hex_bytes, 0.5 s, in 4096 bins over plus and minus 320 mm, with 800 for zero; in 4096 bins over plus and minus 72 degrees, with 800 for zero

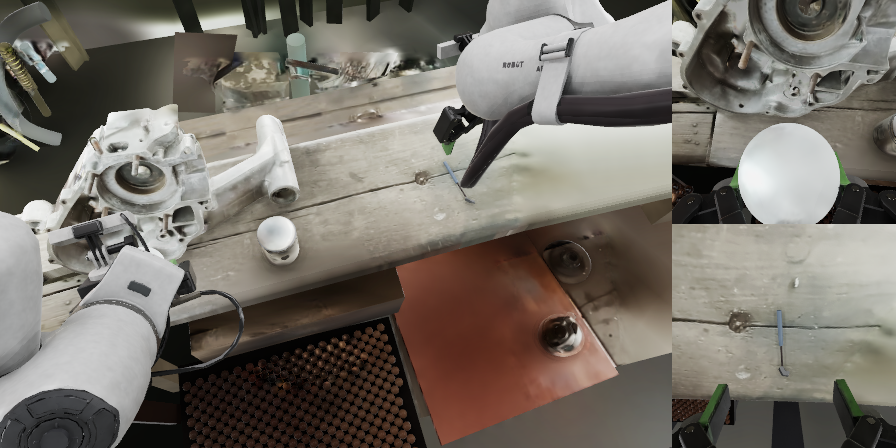R 237 640 481, 1 100 -1, 93 0 37, 91. L -261 586 211, -23 77 60, 93 0 36, 70. Camera 759, 0 89 45, 100 0 0

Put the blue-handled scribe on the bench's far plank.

8067FA9AD7FD80C7EEB2E800800800800800800AB0
